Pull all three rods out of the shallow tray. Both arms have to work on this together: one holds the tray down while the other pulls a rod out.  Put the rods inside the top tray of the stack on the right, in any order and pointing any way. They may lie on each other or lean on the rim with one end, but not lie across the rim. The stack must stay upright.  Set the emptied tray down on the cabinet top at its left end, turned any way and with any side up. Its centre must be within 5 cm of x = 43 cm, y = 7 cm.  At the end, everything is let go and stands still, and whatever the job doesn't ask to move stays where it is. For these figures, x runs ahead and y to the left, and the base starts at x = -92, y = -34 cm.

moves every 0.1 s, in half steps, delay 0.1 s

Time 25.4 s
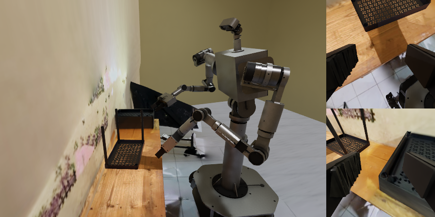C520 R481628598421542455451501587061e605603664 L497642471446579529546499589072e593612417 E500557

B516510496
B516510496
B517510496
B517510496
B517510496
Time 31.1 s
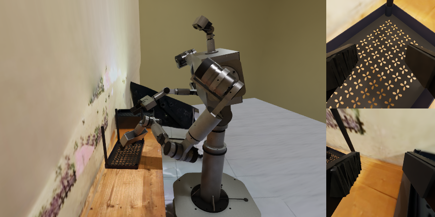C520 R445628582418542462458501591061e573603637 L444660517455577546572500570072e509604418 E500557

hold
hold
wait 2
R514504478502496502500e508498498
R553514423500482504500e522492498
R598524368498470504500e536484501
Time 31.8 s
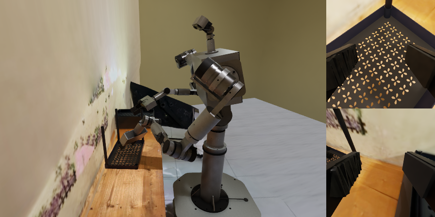C520 R447628578418541459455499589061e574603637 L444660518455577546572500570072e508603419 E500557

R625524352496468502500e540482503
R627514366494470502500e538482503
R588506414494480502500e526486502
R537502467498494500500e510494500
R508502494
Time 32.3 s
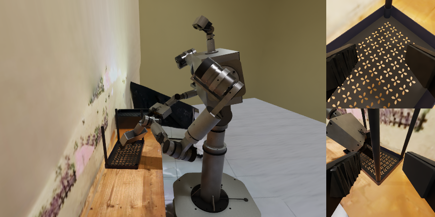C520 R473632548429537440435501576061e582599638 L444660518455577546572500570072e508603419 E500557

hold
hold
hold
R492502494496500504489 L502506502
R486504486494500506489 L502512502
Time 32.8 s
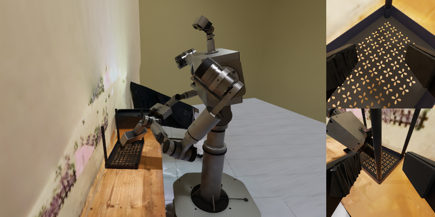C520 R473632547429537440436501577058e582599638 L444661518455577546572500570072e508603419 E500557

R488504482496500506500 L504512502500502500500
R488502484496500508500 L504510502e484492494
R490504486496500506500 L502510502e480490492
R490504488496500504500 L500508502
R490502488496500506500 L500508502498502502500
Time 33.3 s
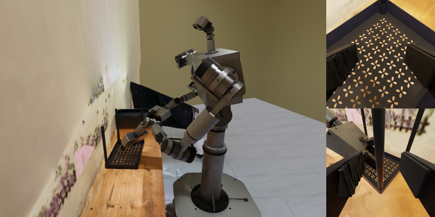C520 R470633543426530439436501577051e577601639 L445663520456576547573500569072e507602419 E500557

R492502490 L502508502
R494502492498500504500 L502506502
R494502492 L502504500e486492494
R494504492498500502500 L502504500e482490492
R496500496 L498504500
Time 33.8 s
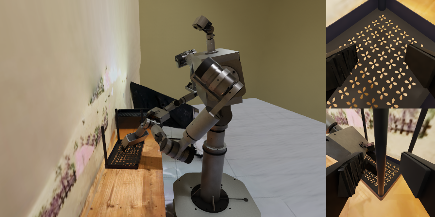C520 R467634541425525439437500577051e573603640 L446665520456577547573500568072e505601419 E500557

R496500496498500502493 L500504500
R494500496498500500493 L500504500
R496502496 L500504500
R496502496500500500490 L500504500
R496500496500500500490 L500504500e488492494
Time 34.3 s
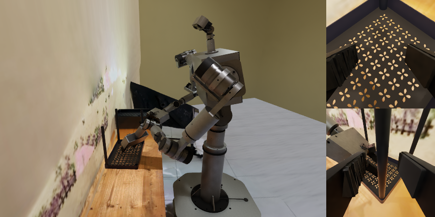C520 R467634540425524438436500577043e571604639 L445666520456576547573501568072e504601419 E500557

R494500496 L500504500e486490494
R496500498
R498500498500500500487 L498502498
R496502496500500500487 L500504500
R494502496500500502495 L500506500
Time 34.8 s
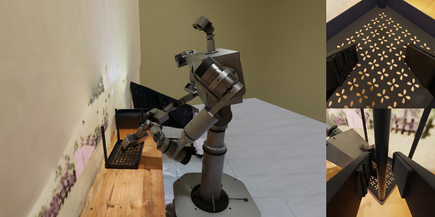C520 R466634539425525438436501577026e570605639 L445667520456576547573501568072e503600418 E500557

hold
R496500498500500500475 L500502498e490494494
R496500496500500500475 L500504498e490494494
R496500496500500500488 L500504496
R498500498500500500488
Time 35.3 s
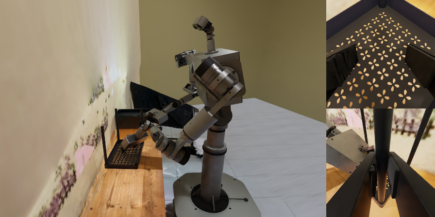C520 R464635539425524438436499577013e569605638 L445667521455576548573500568072e502599418 E500557

R498500500498500500488
hold
hold
hold
hold
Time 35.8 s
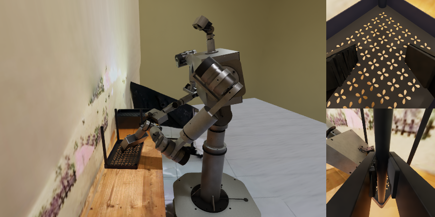C520 R464635539425524438436500577013e569605638 L445667520455576548573500568072e502599418 E500557

R500490498500502498490
R500480498
R502472500
R500466500
R500460500500500500507
R498454500 L500504498
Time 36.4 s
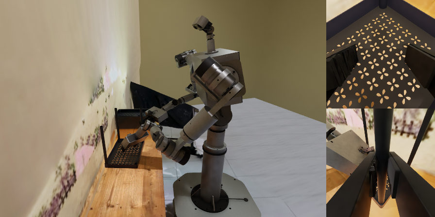C520 R464628538425525438436500577013e572606633 L445667521456576548573500568072e502599418 E500557

R480454518512496494500
R461458537524492486500
R453456545526490486500
R449448547526490486500
R449448543524492488500
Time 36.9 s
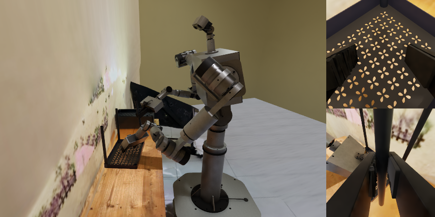C520 R458619545434544439430496572014e565608625 L445667521456576548573500568072e502599418 E500557

R447446543524492490500e332516515
R447446543526490488500
R449448543528490489500e320480499
R447444541526490488500
R445442539524490490500
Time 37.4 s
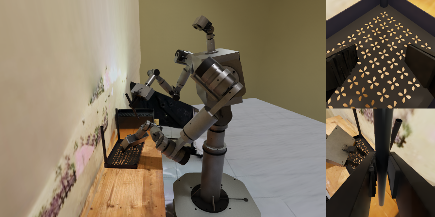C520 R447608557448567447423489562014e523609626 L445667521456576548573500568072e502599418 E500557

R447446541526488488500
R449448541526488486500
R468466521514494494500
R488486504
hold
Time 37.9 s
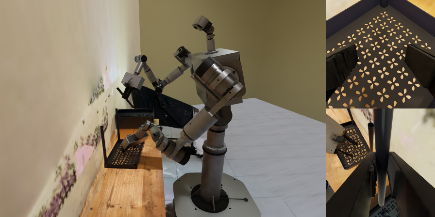C520 R436597566459581458417486554014e493595626 L445667521456576548573500568072e502599418 E500557

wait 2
R498518524502510492500e504500512
R496566588509534468500e509496540
R505612664519560444500e517490572
R524626716525578432500e524482592
R548610727527584435500e528476597
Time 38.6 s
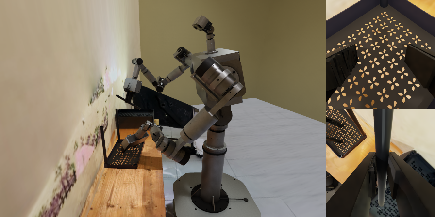C520 R438614590475594477436502577014e495594634 L445667521456576548573500568072e502599418 E500557

R558576695525574446500e526474583
R542538623517546468500e517482550
R519514550508518488500e508492520
R504502510
hold
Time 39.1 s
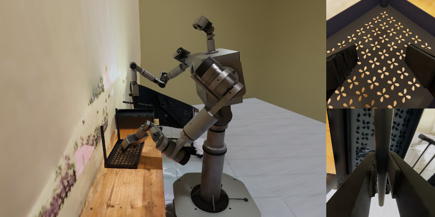C520 R447628625502600498478503598014e500589649 L445667521456576548573500568072e502599418 E500557

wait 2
R494510502500506496500
R488520504502512492500
R486524504502514492500
R488520502502510494500
R490518504502510492500
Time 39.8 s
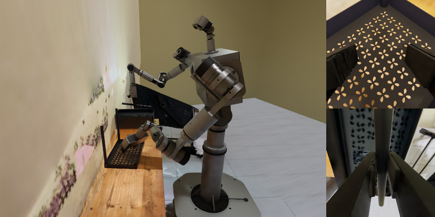C520 R445632626508600499487502599014e497589647 L445667521456576548573500568072e502599418 E500557

R488520504502514490500
R486522504502514490500
R488518504502510494500
R494520502502506496500
R498526500
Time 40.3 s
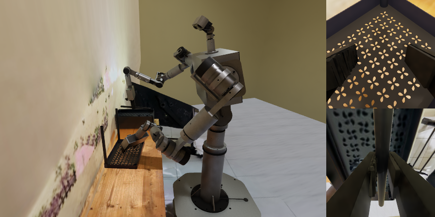C520 R442637627514599500497501600014e494588644 L445667521456576548573500568072e502599418 E500557

R498528500500502498500
R500528502
R500528500500502498500
R500520500
R500514500
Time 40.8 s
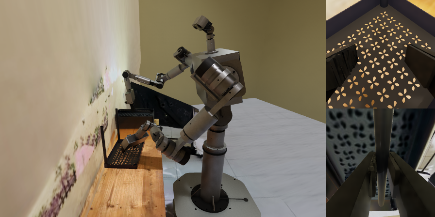C520 R441644627516599500499501600014e495590642 L445667521456576548573500568072e502599418 E500557

R500514500
R502508500500500500514
R500502502500502500513
hold
hold
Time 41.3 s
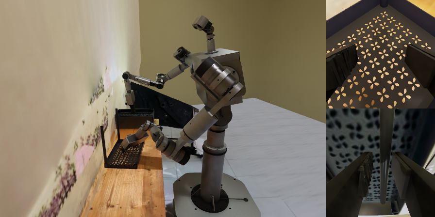C520 R441646627516599500499501600027e495590642 L445667521456576548573500568072e502599418 E500557

hold
hold
R500490500
R502478500
R500466500500500500507
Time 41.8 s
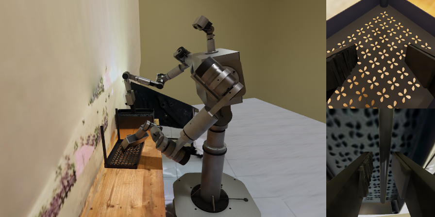C520 R442645626517599500499500600027e496590643 L445667521456576548573500568072e502599418 E500557

R498458500500500500507
R496468492498496516523
R494482484497492532521
R500492484497492534505
R502492484495492532500
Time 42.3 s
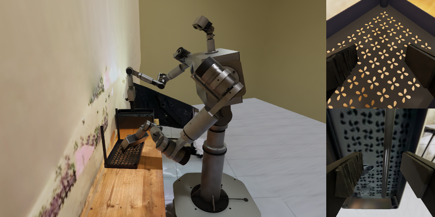C520 R440637624498600499495501600055e501592646 L445667521456576548573500568072e502599418 E500557

R502490484495492534500
R502490486495494534500
R502490484495494532500
R502490484495492532500
R502490484495492534500
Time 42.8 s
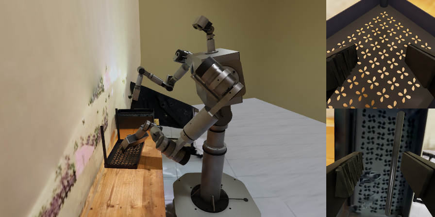C520 R439633619465593492487503599055e520598651 L445667521456576548573500568072e502599418 E500557

R506492486495494532500
R504492484495494532500
R504490484497492532500
R506492486497492530500
R504492484495494532500
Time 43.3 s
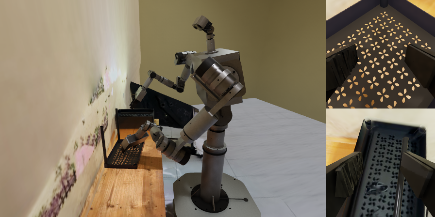C520 R438630614440579486479502598055e540601653 L445667521456576548573500568072e502599418 E500557

R504492484495494532500
R502490484495492534500e588486500
R508500492498496516500e552488503
R506504502
hold
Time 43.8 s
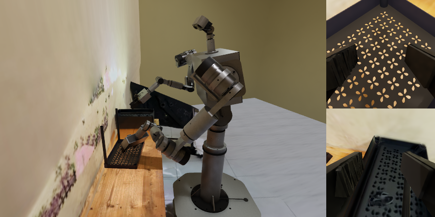C520 R438628611424562480474500597055e559600652 L445667521456576548573500568072e502599418 E500557

hold
hold
R494504488498498502500e500504494
R483512452494494508500e490512486
R472520407492488512500e478520476
R466522369490482516500e467528465
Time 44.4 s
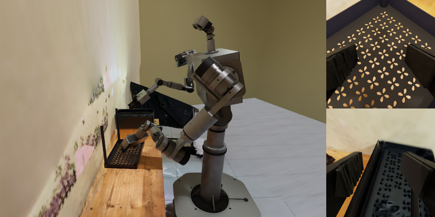C520 R434629601422557474470501595055e556602649 L445667521456576548573500568072e502599418 E500557

R469520341488476522500e461530459
R479516326488474524500e459530457
R493510328490474522500e457526457
R505504348494476520500e461520463
R510500376496480518500e467514471
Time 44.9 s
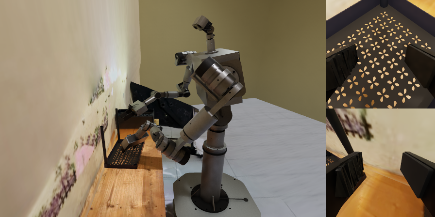C520 R430633558420537452449502586055e547608640 L445667521456576548573500568072e502599418 E500557

R509498428496488512500e480508484
R503498472498494504500e492504492
R500502496
hold
hold
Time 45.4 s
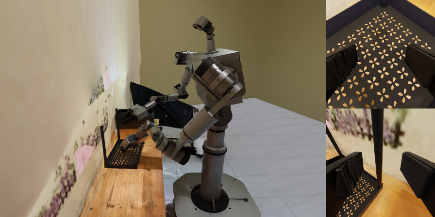C520 R431632548422532446443500582055e544610637 L445667521456576548573500568072e502599418 E500557

hold
R492502492498500504495
R484506484496498508495
R480508480496498508500
R478508482496498508500
R486504488496498506500
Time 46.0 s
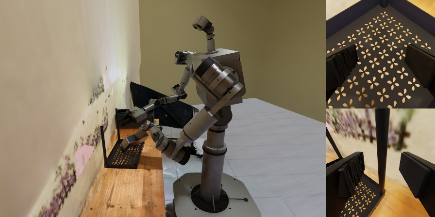C520 R427633544421525445443500582051e540610636 L445667521456576548573500568072e502599418 E500557

R486506488500500502487
R480508486500500500487
R480506486500500500495
R490502494500500500460
R498500498500500500460
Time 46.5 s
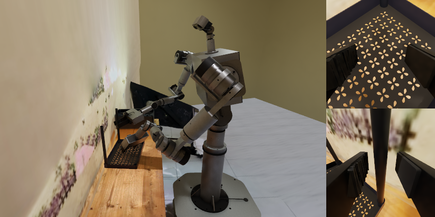C520 R423635542421524444442500582027e535611634 L445667521456576548573500568072e502599418 E500557

R500500500500500500486
R500500500500500500488
R500500500500500500488
R500502500500500500488
R500490500
R500480500
R500472500
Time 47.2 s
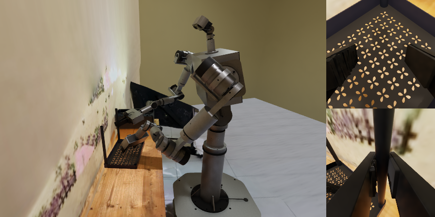C520 R423635542421525444442500582013e535611634 L445667521456576548573500568072e502599418 E500557

R500468500
R498460500500500500507
R498456500
R512452518502500486500 L500504496
R527462539511498472500
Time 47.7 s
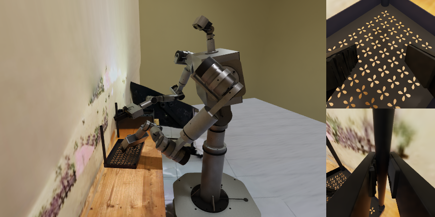C520 R425625543423531445442501581014e535611633 L445667521456576548573500568072e502599418 E500557

R529462547511498470500
R527458549511500470500
R527458547513500468500
R525456544513498470500
R525454544511498470500
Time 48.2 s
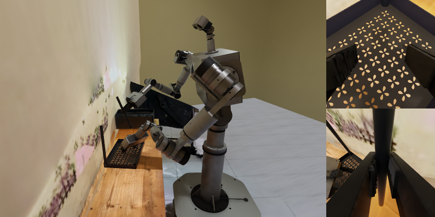C520 R434615555438559448443511581014e525607635 L445667521456576548573500568072e502599418 E500557

R525454544511500470500
R525454544513498470500
R527458545513498470500
R523454542511500470500
R523456542511498470500
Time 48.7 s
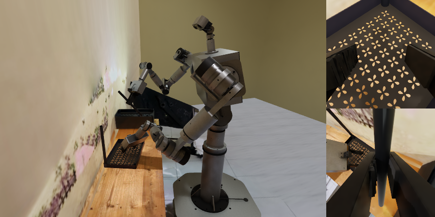C520 R443606566458579455445518582014e505600636 L445667521456576548573500568072e502599418 E500557

R512472524506498484500
R498488504
hold
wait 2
R496516518504506494500e500498504
R483556564516520478500e502494516
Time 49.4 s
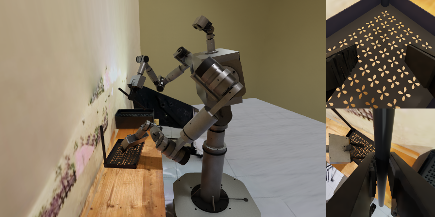C520 R444602572467585459448520583014e496593636 L445667521456576548573500568072e502599418 E500557

R480598620529534461500e501488530
R493620660537544449500e505486540
R515614672539546447500e505484542
R529586651533540455500e505486536
R524548592521526472500e504490522
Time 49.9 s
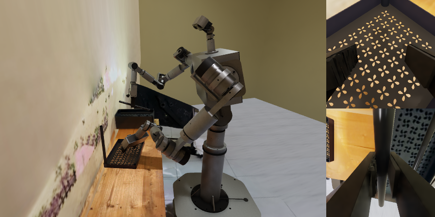C520 R445629610500600495489505599014e496591643 L445667521456576548573500568072e502599418 E500557

R511518538508510488500e502496508
R502502506
hold
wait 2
R492508504500502496500 L504502500
R484518506502504492500 L508502500
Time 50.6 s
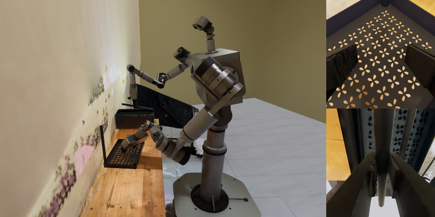C520 R446632615507600499494502600014e496589644 L445667521455576548573500568072e502599418 E500557

R482518506502506492500 L510502500
R482518506500506492500 L510502500
R480518508500504490500 L508502500
R484516506502504492500 L508502500
R492518502 L508502500e492496494
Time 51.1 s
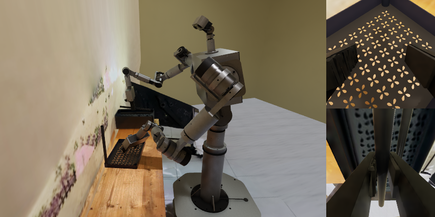C520 R442636618514599500499500600014e492588642 L447667521455576548573500568072e503600417 E500557

R498524500 L508500500e492496494
R498528500 L508500500
R498530500500500498500 L510502500
R500528500 L510502502
R500520500 L508500502
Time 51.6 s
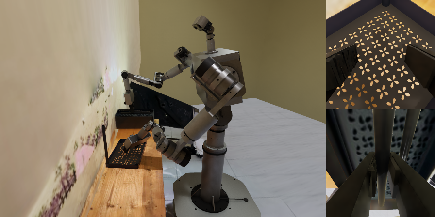C520 R440643618514599500500500600014e492589641 L449667521455576548573500568072e502599417 E500557

R500516500 L514500500
R500514500 L520502500
R502508500500500498514 L514502502
R502502500500500498513 L506502500
Le492496496
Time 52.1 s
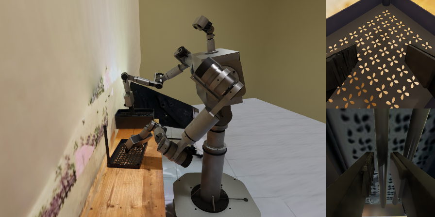C520 R440646618515599500499500600025e493589640 L451667520455576547573500569072e503600416 E500557

hold
hold
hold
R500490500 L502496492
R500480500 L502490486
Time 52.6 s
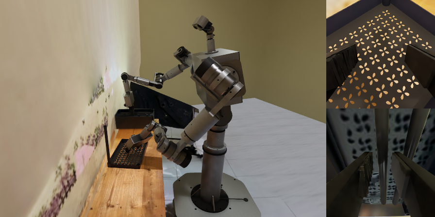C520 R441646618516599500499500600027e493589641 L452667520456576548573500568072e503600414 E500557

R500468500500500500507 L500484476
R500458500500500500507 L499478468
R500466490496496518523 L499480472502500500495
R500480478491492532522 L498482478502500500495
R508488480491490534505 L500482478500500500494
